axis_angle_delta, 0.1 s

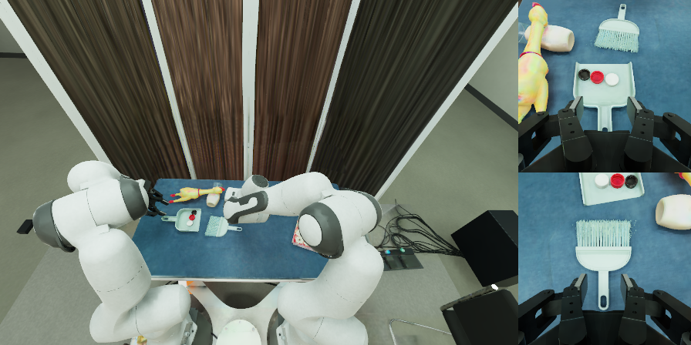R 440 62 122, 4 39 -92, 100 -10 0, 40. L 465 396 135, 5 -64 -77, -100 -7 0, 51. Camera -111 -57 1082, 66 -1 -75, 3 -100 3

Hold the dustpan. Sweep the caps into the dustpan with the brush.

right position: 0.0 -0.1 0.3; rotation: -0.33 0.81 0.48 0.2; gripper: 3.9
left position: 0.0 0.0 0.0; gripper: 5.1
